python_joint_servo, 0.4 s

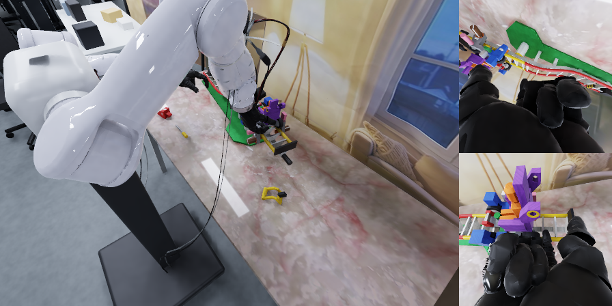R joints 37 -91 -68 -94 -76 -22 -11, 533 -129 228, 68 -64 -36, -9 -56 83, 40, tips -21 -126 182, -18 -178 185, -18 -134 104, -4 -136 98, 14 -135 95. L joints 106 -26 -83 -126 7 28 0, 436 214 233, 30 -87 -39, 89 40 -20, 58, tips -11 115 200, -4 190 189, 1 131 108, 14 131 99, 30 132 94. Camera 39 -550 773, 39 54 -75, 81 -59 0
right.servo_j([0.638, -1.580, -1.189, -1.640, -1.333, -0.376, -0.190])
right.gripper.move(0.040)
right.move_thumb(-0.021, -0.126, 0.182)
right.move_index(-0.018, -0.178, 0.185)
right.move_middle(-0.018, -0.134, 0.104)
right.move_ring(-0.004, -0.136, 0.098)
right.move_little(0.014, -0.135, 0.095)
left.servo_j([1.849, -0.462, -1.453, -2.194, 0.119, 0.490, -0.007])
left.gripper.move(0.058)
left.move_thumb(-0.011, 0.115, 0.200)
left.move_index(-0.004, 0.190, 0.189)
left.move_middle(0.001, 0.131, 0.108)
left.move_ring(0.014, 0.131, 0.099)
left.move_little(0.030, 0.132, 0.094)

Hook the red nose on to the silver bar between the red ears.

right.gripper.move(0.043)
right.move_index(-0.018, -0.177, 0.185)
left.servo_j([2.169, -0.406, -1.689, -2.180, 0.113, 0.381, 0.074])
left.gripper.move(0.060)
left.move_thumb(-0.010, 0.115, 0.200)
